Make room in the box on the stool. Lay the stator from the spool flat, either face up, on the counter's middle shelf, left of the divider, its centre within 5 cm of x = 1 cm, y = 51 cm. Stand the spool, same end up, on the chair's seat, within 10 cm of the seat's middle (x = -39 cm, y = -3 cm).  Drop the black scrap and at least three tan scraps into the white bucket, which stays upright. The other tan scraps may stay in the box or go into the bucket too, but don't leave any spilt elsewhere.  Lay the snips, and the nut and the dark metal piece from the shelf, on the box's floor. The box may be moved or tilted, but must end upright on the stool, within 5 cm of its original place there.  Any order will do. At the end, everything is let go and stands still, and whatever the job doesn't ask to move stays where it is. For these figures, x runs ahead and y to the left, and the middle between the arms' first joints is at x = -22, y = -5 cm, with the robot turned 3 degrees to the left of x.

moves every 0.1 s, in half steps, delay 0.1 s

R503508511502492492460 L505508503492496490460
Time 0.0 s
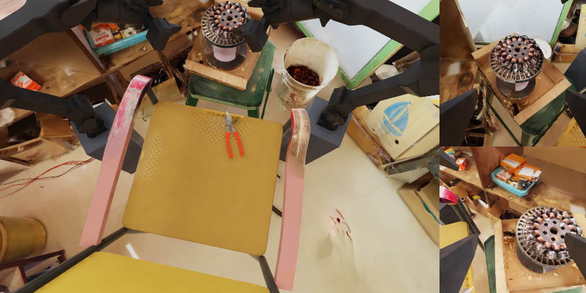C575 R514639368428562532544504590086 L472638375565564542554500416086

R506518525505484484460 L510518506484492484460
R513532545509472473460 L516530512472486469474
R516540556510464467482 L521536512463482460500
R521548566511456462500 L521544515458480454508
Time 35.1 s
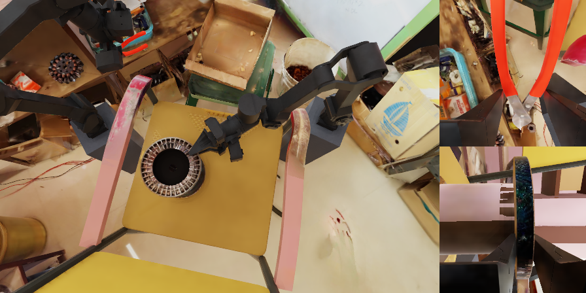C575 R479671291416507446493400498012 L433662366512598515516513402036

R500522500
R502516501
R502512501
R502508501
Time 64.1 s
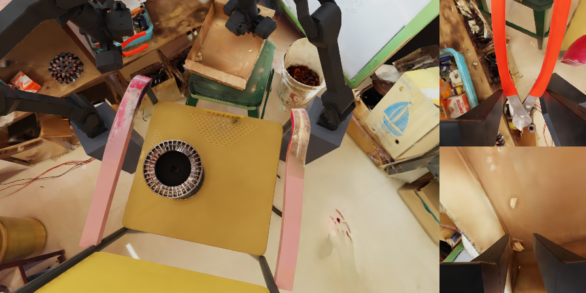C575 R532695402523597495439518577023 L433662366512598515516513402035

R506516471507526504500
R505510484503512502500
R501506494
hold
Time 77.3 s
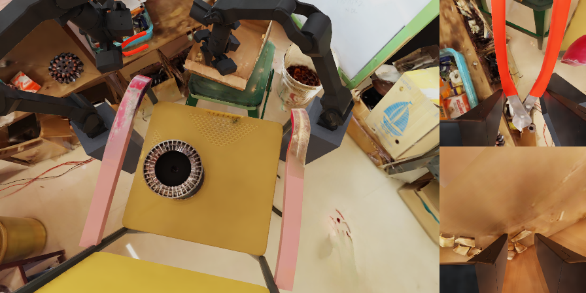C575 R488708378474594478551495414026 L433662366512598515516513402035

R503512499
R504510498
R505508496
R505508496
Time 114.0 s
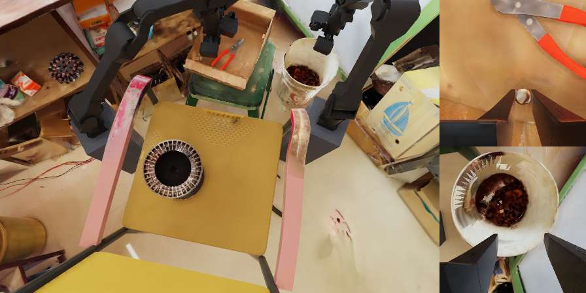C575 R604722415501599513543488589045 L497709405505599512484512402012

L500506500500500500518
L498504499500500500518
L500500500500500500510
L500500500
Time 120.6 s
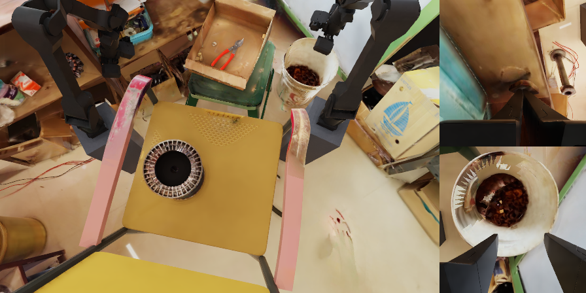C575 R604722415501599513543488589045 L391727394458591501516509402000

L517504507
L522502511
L523502512
L523502509
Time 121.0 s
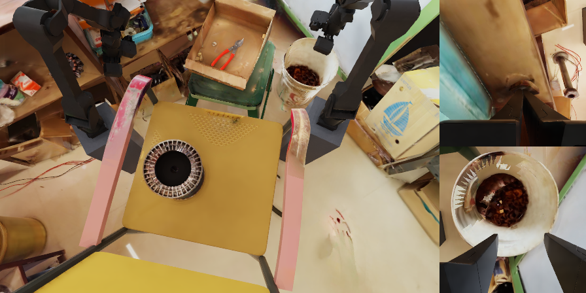C575 R604722415501599513543488589045 L394727396458591502515509402000

L523502512
L522504511
L522502511
L520502509
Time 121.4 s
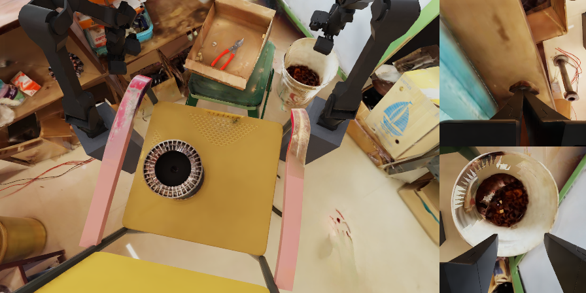C575 R604722415501599513543488589045 L397727398458591502515509402000

L522502511
L515504506
L508504502
L502504497
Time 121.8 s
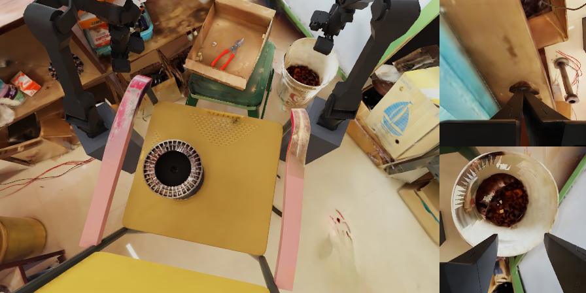C575 R604722415501599513543488589045 L400727400459591502515509402000

hold
L503504499
L503504499
L503504499
L504504498
L504502498
L504502498
L504504498
L503504499
L502504497
hold
L508504502
L514504504
L521502508
L521504508
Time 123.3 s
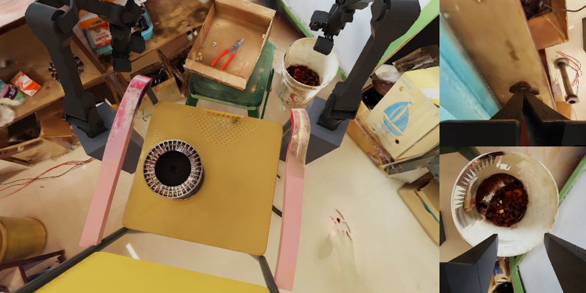C575 R604722415501599513543488589045 L402727401458591502515509402000

L519504507
L519504507
L519504507
L518504506
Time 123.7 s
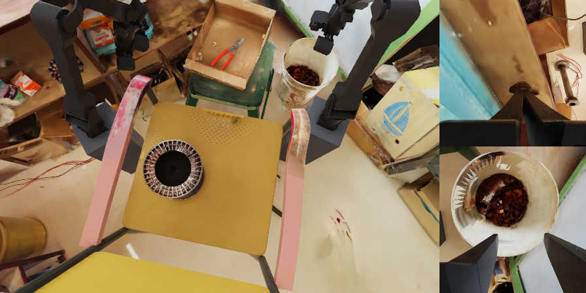C575 R604722415501599513543488589045 L405727403458591502515509402000

L512504503
L500500500500500500500
L500500500500500500500
L494504494
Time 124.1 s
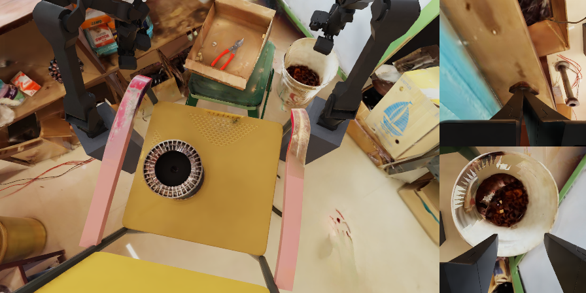C575 R604722415501599513543488589045 L406727403458591502515510402000

L492504493
L494502494
L498502496
L499504495
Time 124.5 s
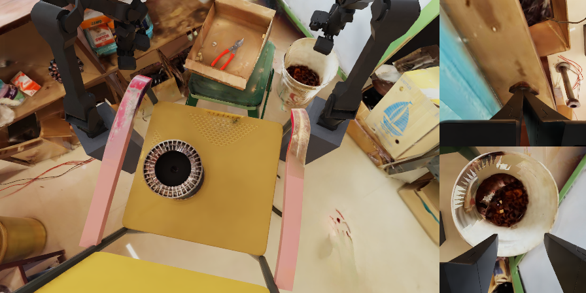C575 R604722415501599513543488589045 L405727403459591503515510402000

L499502497
L499502497
L499502497
L499486497497502501500
L499468495497504501500
L501472498496520502500
L503484502495536501500
L505492499491552504500
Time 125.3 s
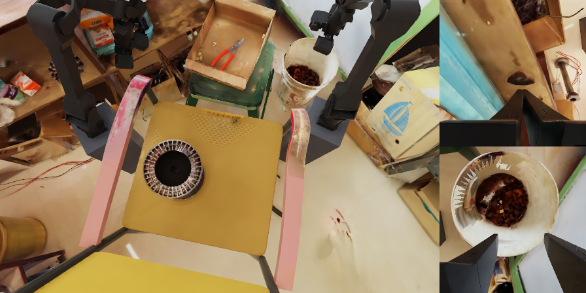C575 R604722415501599513543488589045 L406723402459591504503506400000

L507492500489560503500
L507492500488564505530
L507492500488564505530
L506492497488564505522
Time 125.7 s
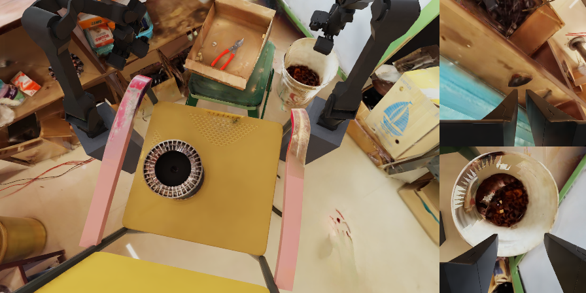C575 R604722415501599513543488589045 L407722401461591513461497408029

L508492498488564505500
L507494500490560506500
L507492500491556504500
L505494499492542502500
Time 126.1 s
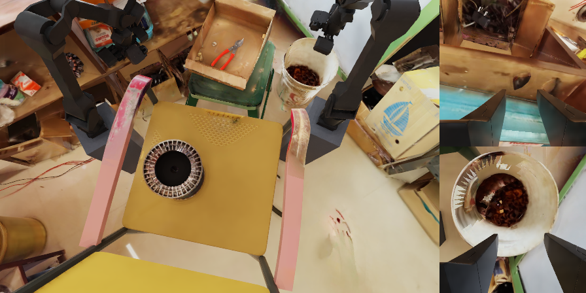C575 R604722415501599513543488589045 L409721401466592521427489432030

L503496499495528501500
L502498501499512502500
hold
hold
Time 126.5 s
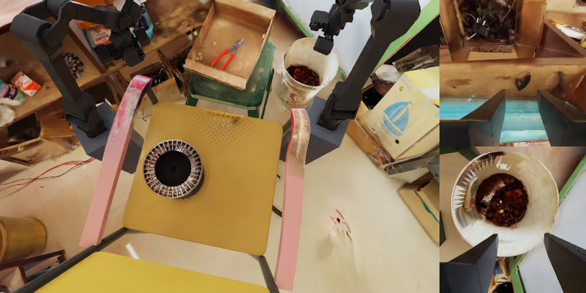C575 R604722415501599513543488589045 L409721401468592523419486443030

hold
hold
L492512505
L487526511501502498500
L488528509
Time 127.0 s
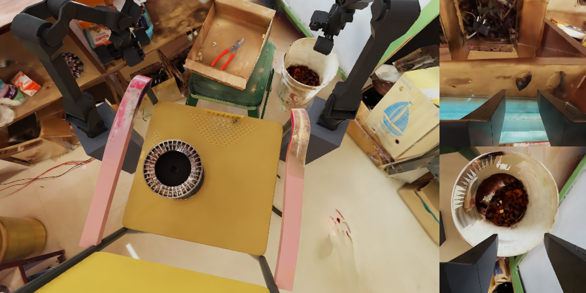C575 R604722415501599513543488589045 L408723402468592524419487442030

L492524505
L495520504
L495520504
L496516502
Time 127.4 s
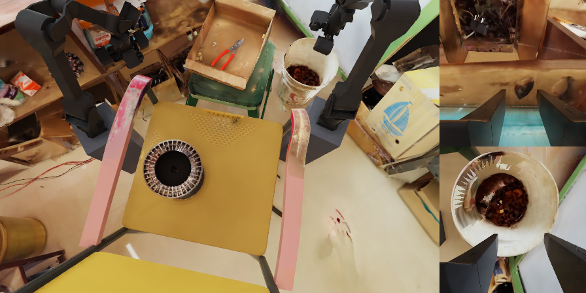C575 R604722415501599513543488589045 L407727403469592524419487443030

L499510502
L500506500
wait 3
L498498499
L500496500
L500496500500498500495
L500500500500500500495
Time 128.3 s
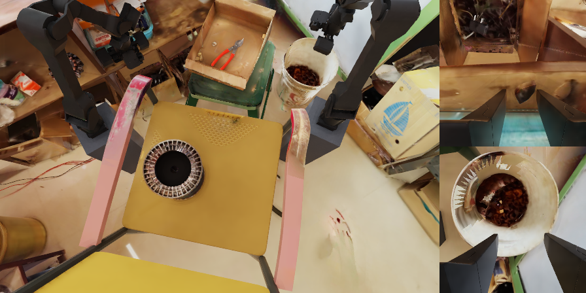C575 R604722415501599513543488589045 L406728403469592523419487443027

L499500502500500500492
L500500500500500500492
L500500500500500500492
L500500500500500500492
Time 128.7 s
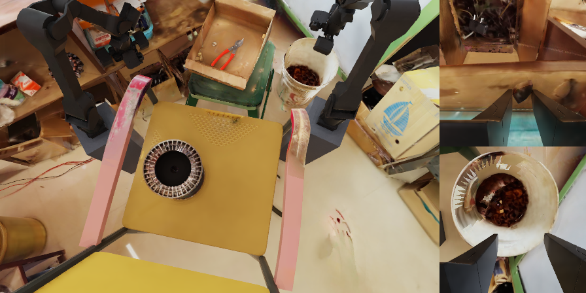C575 R604722415501599513543488589045 L406728403469592524419487443017

L500500500500500500495
L500500500500500500493
L500482500500500500495
L498466499500500500495
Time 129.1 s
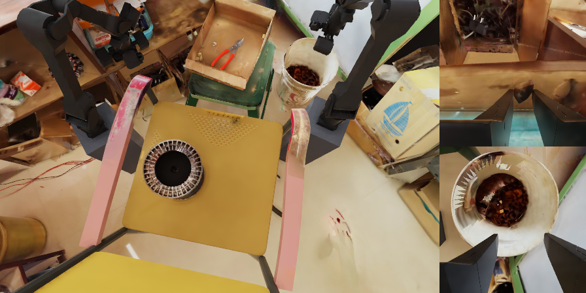C575 R604722415501599513543488589045 L406727403469592524419488443015

L500458500500500500506
L500462500
L501476503
L502492501
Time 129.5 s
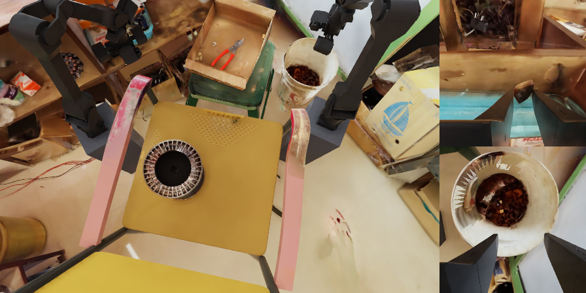C575 R604722415501599513543488589045 L406720403469592523419487443015

hold
hold
L529490498503494495500
L556482496504486489500
L582470495505480484500
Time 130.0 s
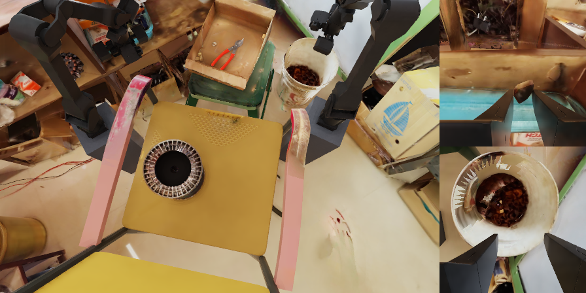C575 R604722415501599513543488589045 L411719402470593524421490440015

L591466496504478481500
L573468499502482485500
L549478503500486488500
L560468505499484486500
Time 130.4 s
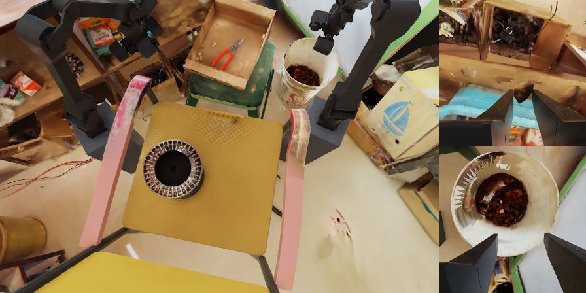C575 R604722415501599513543488589045 L426713403477595522429499430015

L583454505498476480500
L607438508496470472500
L615432510495468469500
L621428511496468467500
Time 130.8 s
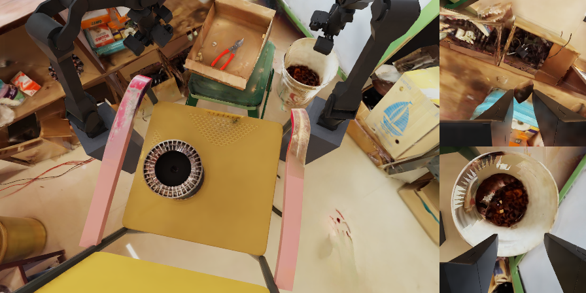C575 R604722415501599513543488589045 L446702405490598517444509418015

L622428510496468467500
L622430510496466467500
L624434511494466466500
L629452509493464465500
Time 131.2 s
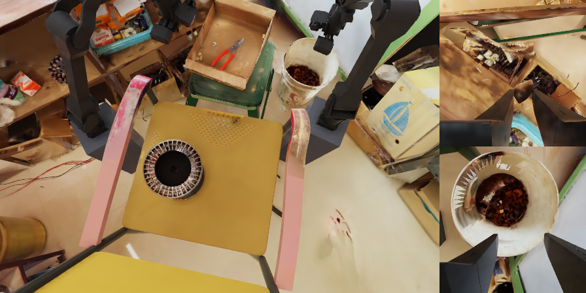C575 R604722415501599513543488589045 L467690407505599515464516408015

L634468509492464467500
L629502509491468472500
L620526509492472474500
L584560510492482486500
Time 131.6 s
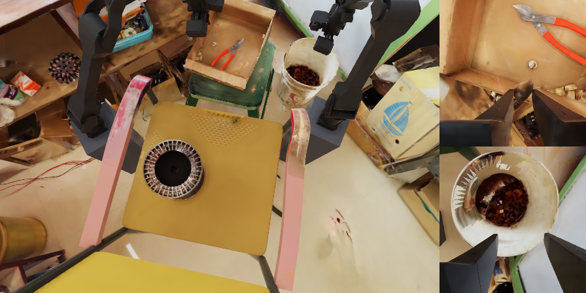C575 R604722415501599513543488589045 L497688409524596513493515401015

L554578511496492495500
L532580512497498501500
L526574511496500502500
L518550508
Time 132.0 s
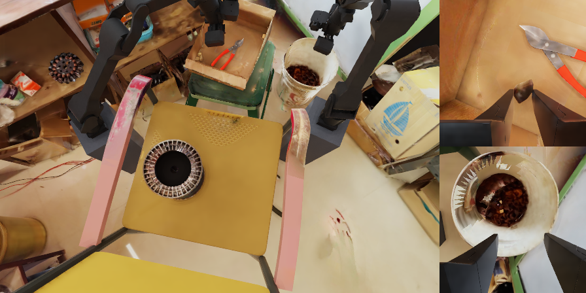C575 R604722415501599513543488589045 L505704411524596511497512401015

L511534504
L505518503
L503512502
L502506501500500500514
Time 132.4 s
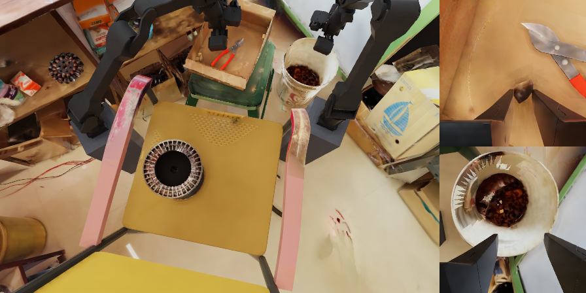C575 R604722415501599513543488589045 L506709412524596511497512401015

L502502501500500500514
L503500499500500500508
hold
hold
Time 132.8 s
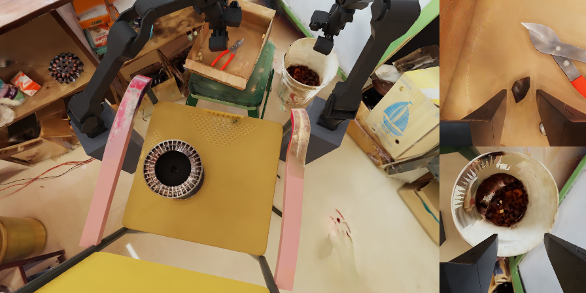C575 R604722415501599513543488589045 L506709412524596511496512401028

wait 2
L492482498
L485462494
L476438486500500500521
L468428479500500500521
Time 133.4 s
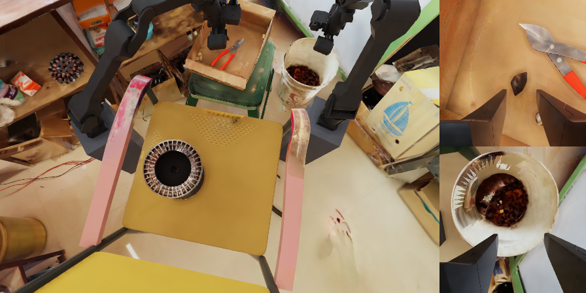C575 R604722415501599513543488589045 L504702411524596511497512401041

L461422472500500500509
L458422466
L463440471
L474456480
